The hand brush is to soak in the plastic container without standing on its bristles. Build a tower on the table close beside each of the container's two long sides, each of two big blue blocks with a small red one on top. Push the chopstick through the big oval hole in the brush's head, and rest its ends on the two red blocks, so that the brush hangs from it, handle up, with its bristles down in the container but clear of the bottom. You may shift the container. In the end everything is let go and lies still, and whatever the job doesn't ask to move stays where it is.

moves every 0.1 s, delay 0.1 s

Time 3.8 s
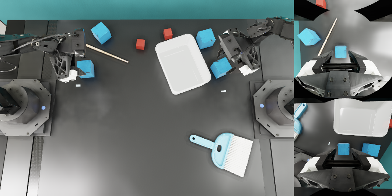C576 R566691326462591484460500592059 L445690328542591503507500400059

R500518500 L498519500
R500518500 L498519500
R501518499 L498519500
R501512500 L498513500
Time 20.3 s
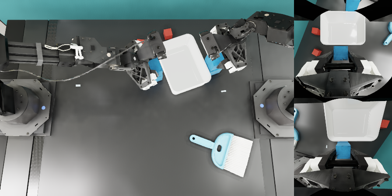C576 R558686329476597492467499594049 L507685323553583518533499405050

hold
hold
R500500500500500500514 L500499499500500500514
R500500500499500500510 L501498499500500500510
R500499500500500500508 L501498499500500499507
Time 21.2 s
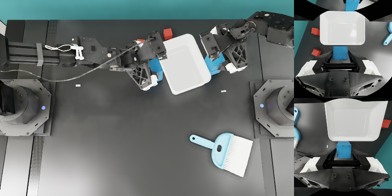C576 R559684328477597491466501594058 L507684322552583518533499405058

R504463512505496504500 L492470499501500498500
R488464524507485503500 L490466508502504497500
R473469533509474500500 L487465516503509497500
R464480537508468498500 L485472529501509498500
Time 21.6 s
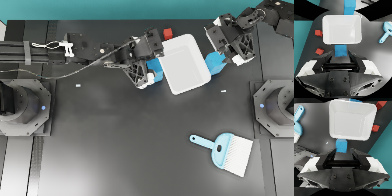C576 R556673334477597493450494587058 L504675323555582516525502403058

R462488536506466496500 L485481537500508500500
R461492532506465496500 L488488538499508499500
R462495531506465496500 L491489537498509498500
R462497531505464496500 L492493536498510496500
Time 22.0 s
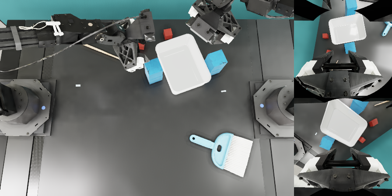C576 R543671346485599491418493556058 L500671335556582509511504401058

R461498531505464496500 L493499536498511496500
R460501532505465497500 L492507537497510495500
R458503533505465497500 L493510538497510493500
R462514530503468496500 L494520531496508494500
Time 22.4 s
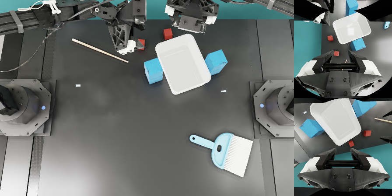C576 R529674357495599491401496514058 L497673347561579499493504400058

R466523526501471495500 L496529523494506496500
R479527516501483497500 L498530512495503498500
R490525508502493499500 L500525506497501499500
R496512504502497501500 L499515502
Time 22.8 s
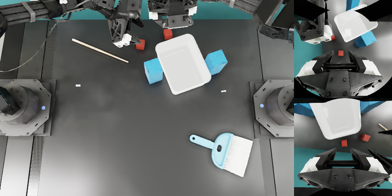C576 R521685363503600490401502490058 L497682352563577492486500401058

R499501502 L498507501
R500496501 L497503501
R500494501 L497503501
R500493501 L496503501
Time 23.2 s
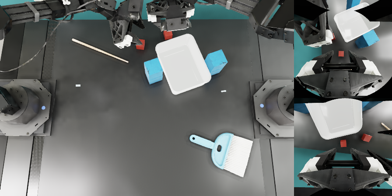C576 R520687364502600491401501489058 L497683353563577492487500401058

R501494500 L496503501
R501494500 L498502500
R500494500
R500495499
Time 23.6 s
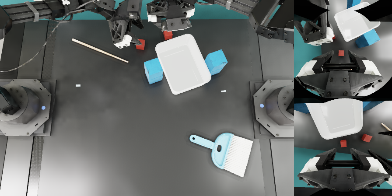C576 R520687364503600491401501488058 L496684353563577491487499401058

R500495501
R500498500
hold
hold
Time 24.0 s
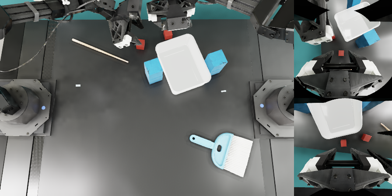C576 R520686364502600491401501488058 L496684353563577491488499401058

hold
hold
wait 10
R500514499500498500486 L500514500500501500486
R500527497500495500486 L500528500500503500486
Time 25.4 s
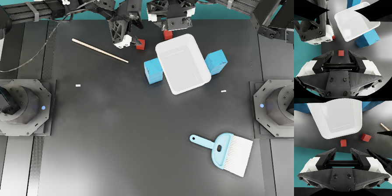C576 R520686364502600492401501487052 L496685353563577491487499401052

R500535497500495500492 L499534500500502500492
R501538499499496499500 L499532501
R502533499 L498525503
R502526499 L499517502
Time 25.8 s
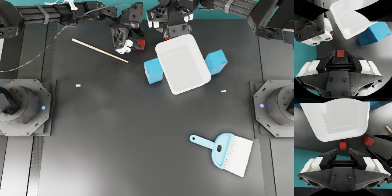C576 R520696363501600493402500482045 L496697352563577489484499401045

R502521500 L499512502
R502520499 L499510502
R502515500 L499507502
R503512500 L499503502
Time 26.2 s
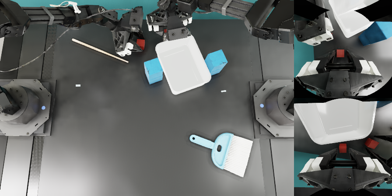C576 R520699363501600493402500482045 L496700352563577490485499401045

R503510499 L499501502
R502509499
R502508499
R502508499 L498500502
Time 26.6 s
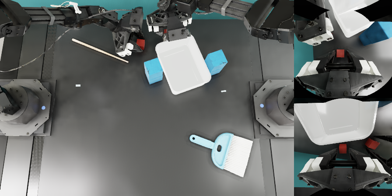C576 R520700363502600492402500482045 L496701352563577490485499401045

R501506500
R501504500
R501502501
hold
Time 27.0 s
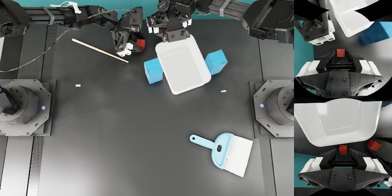C576 R520702363502600491402501481045 L496701353563577490485499401045

hold
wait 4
R500500500500501500467 L500499500500501500467
R500500500500501500467 L501498501500501500467
R500499500500501500481 L501498501500500500480
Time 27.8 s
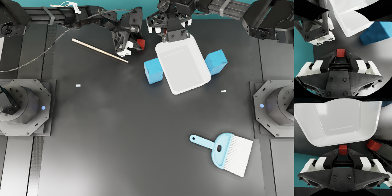C576 R520702363502600491402501481028 L496701352563577490485499401028

R500498500501500501485 L501498501500500500485
R500482501502504502485 L500484499501499500485
R501464499503508504485 L498470497501497500485
R504445495505518506490 L493459486501494502490
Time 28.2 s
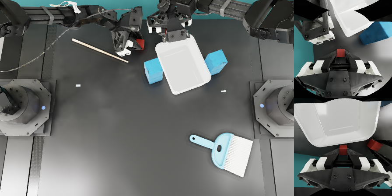C576 R520699363501600492401500486027 L495697353562578491487499401028

R507435493506526508490 L488455475501492505490
R514437487505531508490 L490460466502491506490
R518443481503531507490 L492464463503492505490
R523454475501532506490 L496469465504491504490
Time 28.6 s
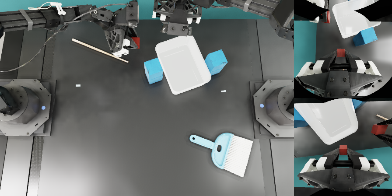C576 R525678359492600499403492523027 L491684344557582499502497400028

R526461471499532505490 L500469468504491502490
R529469467498532504490 L506471469505492499490
R531474464498531504490 L511471470505492497490
R534482461497531503490 L518473471505492495490
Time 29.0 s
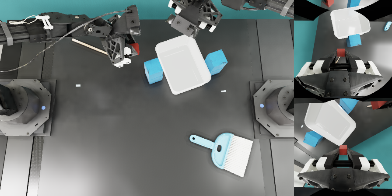C576 R536667349487599502422489562027 L492673334556582509517499401027

R537487461496532503490 L525474471504492494490
R540495458495531502490 L536478476504493492490
R543501455494530501490 L545480479504493491490
R533517463493523497490 L538500486502495495490
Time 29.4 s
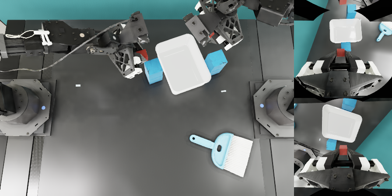C576 R551663335486599503454491588027 L502666325560578518530499405027

R523529473492517493490 L527517491501498499490
R511532486494509494490 L515523497
R503529493497503497490 L509520498
R499524497 L506516498
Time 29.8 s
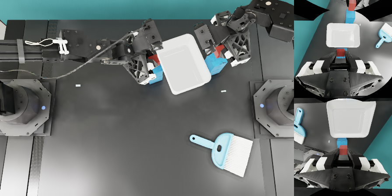C576 R557672329491600498467499595027 L508672324560577520533499406027

R499519498 L504514497
R499512497 L502511497
R499508498 L502508497
R499506498 L501506496
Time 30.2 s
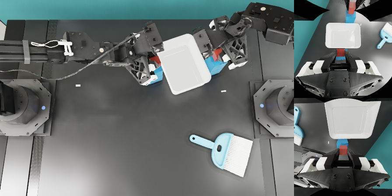C576 R557675329491600498468499595027 L509674324560577520533499406027

R498505498 L501504497
R499505498 L501505497
R498505498 L501505497
R498504498 L501504497
R499503498 L501502497
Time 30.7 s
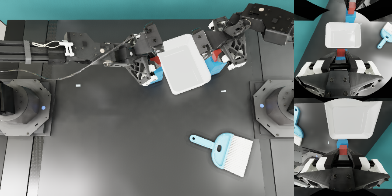C576 R557676329491600498467500595027 L509675324560577520533499405027

L501501498
L500502498
hold
hold
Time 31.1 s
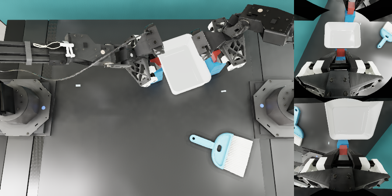C576 R557676328492600497467500595028 L509676323560577520532499405027

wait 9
R500499501500500500517 L500499501501500500517
R500499501500500500517 L500499500500500500517
R501500501500500499512 L500499501500500500512
hold
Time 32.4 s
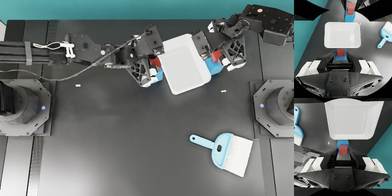C576 R557677328492600497467500595043 L509676323560577520532499405043

R502491501 L498490500
R504484502 L495481499
R505475503502501503500 L490469499502501499500
R506470504504502506500 L487459500503503497500
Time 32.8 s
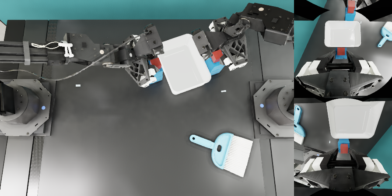C576 R558673328493600497467501594043 L507673323559578520532500405043

R503471489504506507500 L470465509505509502500
R499473472504508509500 L453477520507513508500
R494484451501509507500 L445490530505514512500
R492495438498510504500 L445497531503515513500
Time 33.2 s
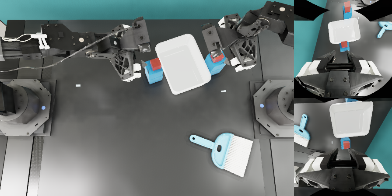C576 R558664320483599502478494597043 L494665327555582517514511402043

R490504434495513501500 L449502528499517511500
R489507435495515499500 L452504525497518508500
R489511437495516497500 L454507524494518504500
R489513438495517496500 L455507523492518501500
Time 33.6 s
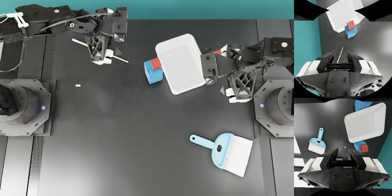C576 R554665296483598498499502600043 L476667337547588504486512402043

R488516439496517494500 L456508523491517496500
R487517439497518494500 L456510523490515493500
R485519440499516493500 L454516524488511487500
R485521442501515493500 L453520524487509483500
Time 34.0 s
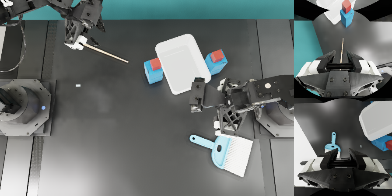C576 R550672274492600497524505597043 L460671345552584485463506407043

R488527456503512493500 L459529523485504481500
R491531470504509493500 L465536519483501481500
R494530486502505496500 L481536509487499488500
R495527496 L492534502492498494500
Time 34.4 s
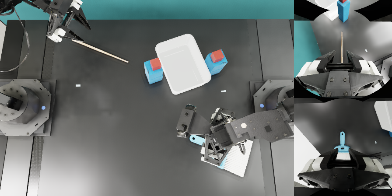C576 R548683261501600500537500593043 L446682353566570471459501409043

R497516500 L501521497496498498500
R500508501 L501509497497498499500
R500502502 L501502498
R501501502 L501501498
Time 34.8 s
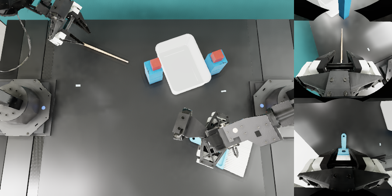C576 R547687261500600500537500593043 L446687353566569471460500408043

R501500502 L500501498
R500500502 L500501497
R501500502 L500501497
hold
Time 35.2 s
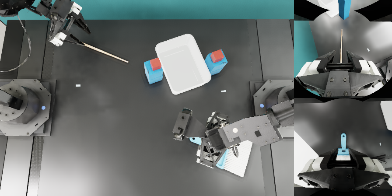C576 R547687261500600500537500593043 L447687352567568470460499408043

hold
hold
hold
hold
R500513500 L500511500500501500484
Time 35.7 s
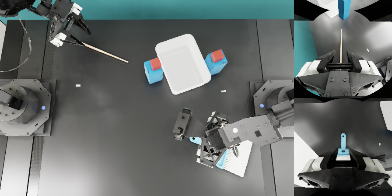C576 R547687261500600500537500593043 L447687352567567470460498408043

R501527498 L500524500500502500484
R501534498 L499528500500501500491
R501533498 L500526500
R501525499 L500519501
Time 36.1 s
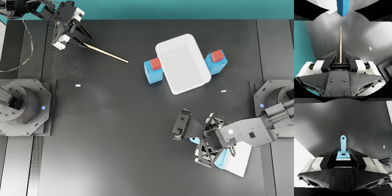C576 R547696261499600500538500593043 L447696352567567468458499409028

R502519499 L500514501
R502515500 L499511501
R502513499 L499510500
R501509499 L499507500
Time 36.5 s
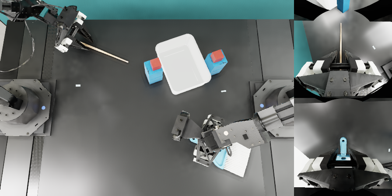C576 R547701261499600500538500593043 L447700352567567468458499409028

R502505499 L499504501
R502503499
R502503500
R502502499
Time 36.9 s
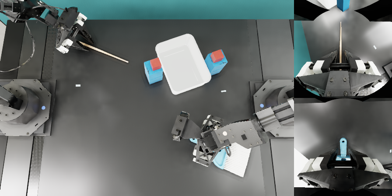C576 R547702261499600500538500593043 L447701352567567468459498409028

R501503499
R502503499
hold
hold
hold
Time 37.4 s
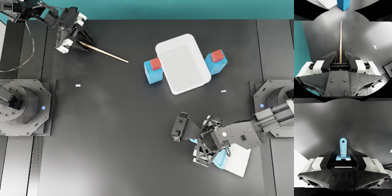C576 R547703261500600500537500593043 L447701352567567468459498409028

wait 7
R500500500501500500460 L500499499500500500472
R500499500500500500460 L500499500500500500472
R500499500500500500472 L501499500500500500486
R500499501500500500477 L500498501500500500494
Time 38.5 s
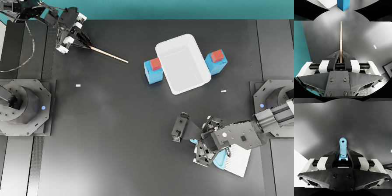C576 R547703261500600500538500593024 L447701352567567468459498409006

R500499501500500500477 L500498500500500500494
R500498501500500500477 L501498500500500500494
R499482501499498507490 L501490499502500500494
R497466501497496515490 L502480498504500500494
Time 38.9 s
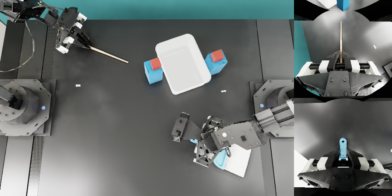C576 R547702261499600500537500593024 L446700352567568469459499409006

R493454502496493524490 L507472496506498502494
R491451504495491530490 L513469495508497504494
R489452507496491533490 L521466495509495505494
R488453509496491534490 L526466493509493506494
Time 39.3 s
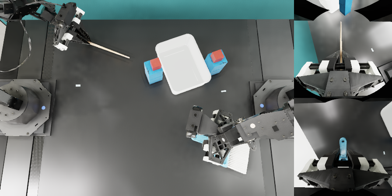C576 R545685263467594494526516595024 L450690352565573478464505407006

R486455512497492535490 L528467492509491505494
R484454514498492535490 L529469490508490504494
R482454519500494535490 L528471487506488502494
R481454522501495535490 L527473485505487500494
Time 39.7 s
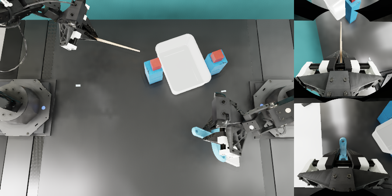C576 R540669267432572486507526596024 L459678349563578493477510403006

R481454527503496535490 L526475482503487498494
R481453530504496534490 L525477479502487497494
R480453537508497534490 L523479474500488495494
R480452542510498534490 L523480472499489494494
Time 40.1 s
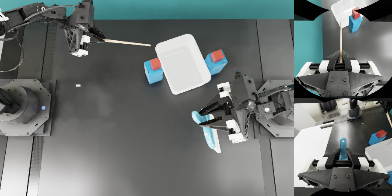C576 R533652277409538485492520598024 L467670341565576506495512401006

R482456551512499530490 L521484467497490493494
R484460558513500527490 L519486464496491493494
R488473566513501521490 L518490463495493493494
R491479569511501517490 L517493463495496493494
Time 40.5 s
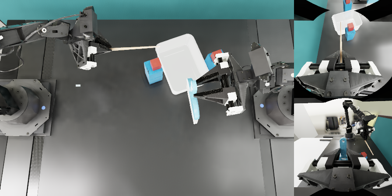C576 R528639296401508488488502599024 L474665329570571510509505400006

R499496570507501511490 L519497470496498495494
R504509569503501507490 L522499477496498497494
R507523554498499502490 L524501488
R508530539494498499490 L526500498
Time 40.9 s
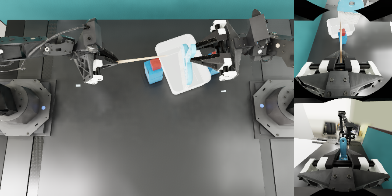C576 R529642319401500490490496599024 L479664320573568508512499401006

R504529520495498499490 L525498503
R501526509 L522498503
R499515503 L516498501
R500506503 L511498501
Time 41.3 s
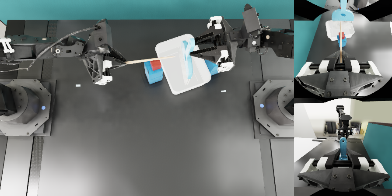C576 R530651323401501487487500599024 L485664320572568508512499401006

R500502503 L509498501
R501500503 L508498501
R501500503 L507499501
R501500504 L507499501
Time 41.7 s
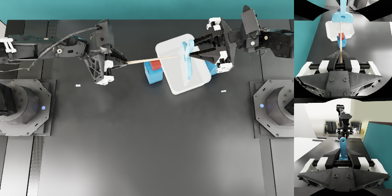C576 R530652324401501487487500599024 L485664320573568508512499401006

R500500502 L506498500
R500499502 L503500500
L502499500
hold
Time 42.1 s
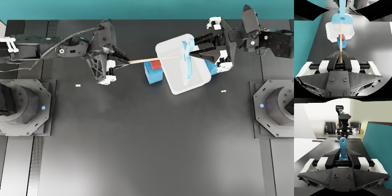C576 R530651324401500488488501599024 L487664320573568508512499401006

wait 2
L506500497
L512499494
L514499495
L512500498
